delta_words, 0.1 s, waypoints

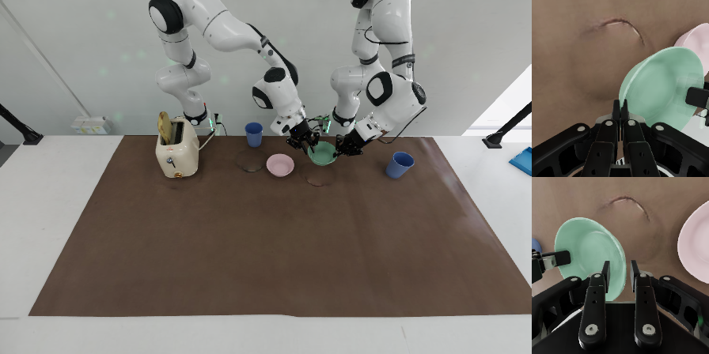R 182 669 619, 45 89 -9, -87 46 17, 28. L 289 676 602, -44 89 10, -88 -45 15, 4. Camera 790, 1 81 59, 100 -1 0

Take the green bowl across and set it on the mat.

R left 6 up 7 away 1 tipaway 1 open 2 L right 1 up 4 near 1 tipnear 1 close 3
